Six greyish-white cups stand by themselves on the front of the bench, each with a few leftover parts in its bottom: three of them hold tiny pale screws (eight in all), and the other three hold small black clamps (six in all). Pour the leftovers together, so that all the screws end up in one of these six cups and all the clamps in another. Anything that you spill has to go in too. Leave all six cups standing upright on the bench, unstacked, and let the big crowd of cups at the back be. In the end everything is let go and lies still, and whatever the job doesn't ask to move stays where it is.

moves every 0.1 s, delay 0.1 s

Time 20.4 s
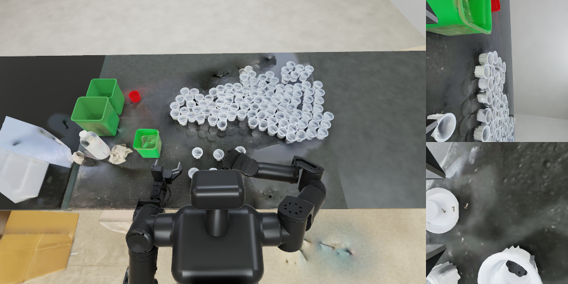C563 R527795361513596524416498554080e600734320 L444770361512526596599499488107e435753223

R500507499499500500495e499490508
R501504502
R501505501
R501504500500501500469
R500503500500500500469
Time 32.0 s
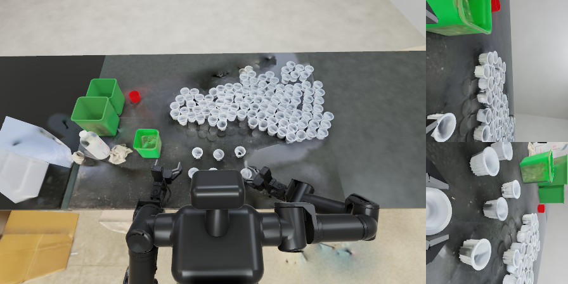C563 R539791350430542558564499577075e632716278 L444770361512526596599499488107e435753223

R499502499499500500507
R499501499
hold
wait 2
R500493498
R501485498
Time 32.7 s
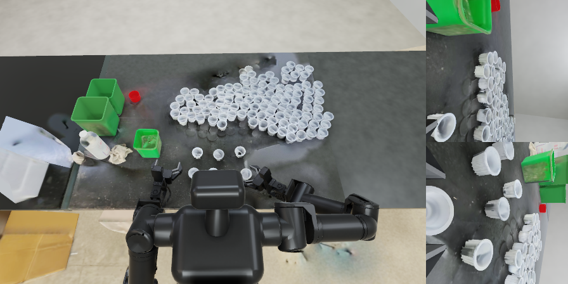C563 R539790350430542558564500577081e633714278 L444770361512526596599499488107e435753223

R503482499495501494500
R504482500489503489500
R501476501488503488500
R501475501489502488500
R498475504489501488500
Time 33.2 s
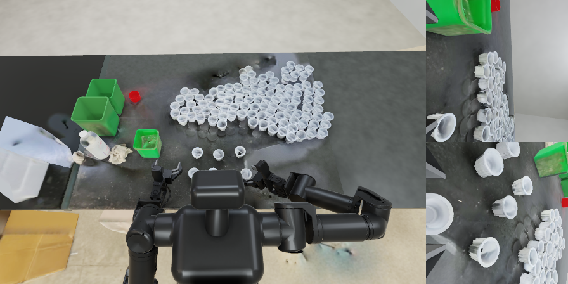C563 R541783347443565549568504573081e634708281 L444770361512526596599499488107e435753223

R496476506489502487500
R488479510491502488460
R482485513491502488460
R480493515489502489460
R480497515489502489472
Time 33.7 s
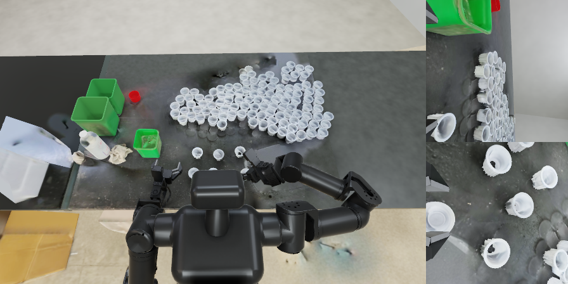C563 R537778348465588533573504569041e626717296 L444770361512526596599499488107e435753223

R481502513488502488483
R481504511487502488493e461511550
R484504510489503489500e466500543
R487504508491502491500
R491503507492501492500
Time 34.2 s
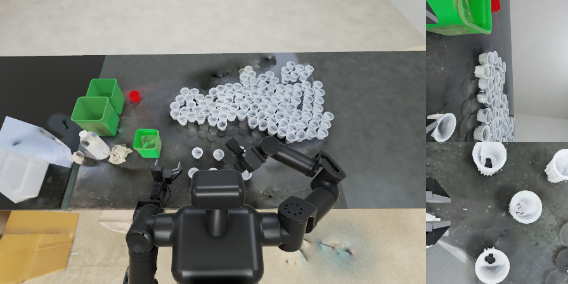C563 R529780351485598513576503565025e609724319 L444770361512526596599499488107e435753223

R495502505496501495500
R496501504497501496500e493481516
R496502503496501496500e492476518
R497500506497501495500
R497501505496501495500
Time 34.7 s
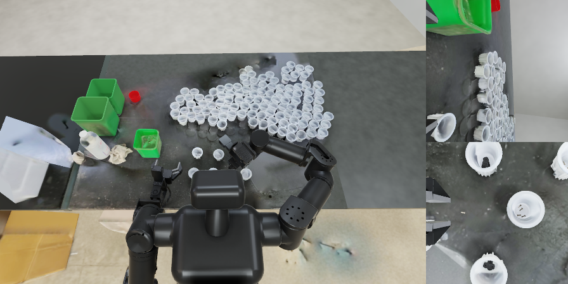C563 R526781352494600505577502563025e602717328 L444770361512526596599499488107e435753223

R496502504496501495500
R496502504496502496500e488480515
R497501503498501497500e493477512
R502498505
R501499502
